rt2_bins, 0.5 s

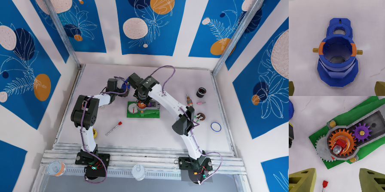R 337 29 194, 32 5 -94, -47 -86 -20, 47. L 498 193 72, 76 -23 -61, -31 -95 -2, 89. Camera -165 18 991, 55 0 -84, 4 -100 3

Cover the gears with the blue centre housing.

0 128 128 128 128 128 128 126 133 127 128 128 130 124 9
